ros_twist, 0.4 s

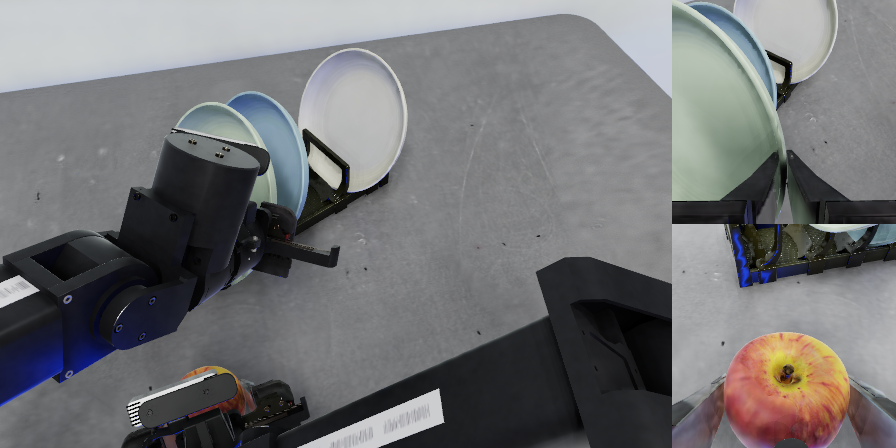R 223 86 61, 81 10 -58, 14 -99 2, 70. L 332 -6 194, 69 -42 -59, -52 -86 1, 5. Camera -35 19 617, 63 -15 -76, -24 -97 0

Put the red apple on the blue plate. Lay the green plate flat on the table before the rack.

right_twist: {linear: {x: 0.000, y: 0.000, z: 0.000}, angular: {x: -0.02, y: 0.00, z: 0.01}}
right_gripper: {position: 0.057}
left_twist: {linear: {x: -0.002, y: 0.000, z: 0.004}, angular: {x: 0.00, y: 0.00, z: 0.00}}
left_gripper: {position: 0.000}
